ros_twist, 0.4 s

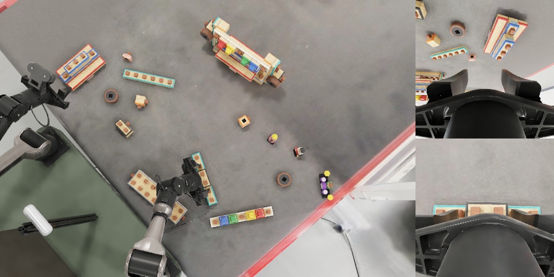R 334 -164 48, 47 -18 -86, -37 -93 -1, 81. L 195 354 214, 59 16 -79, -26 97 0, 58. Camera 304 -226 1498, 10 10 -99, 74 -68 0

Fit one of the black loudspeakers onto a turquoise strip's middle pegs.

right_twist: {linear: {x: 0.000, y: -0.001, z: -0.001}, angular: {x: 0.00, y: 0.00, z: 0.00}}
right_gripper: {position: 0.082}
left_twist: {linear: {x: 0.000, y: 0.000, z: 0.000}, angular: {x: 0.00, y: 0.00, z: 0.00}}
left_gripper: {position: 0.059}
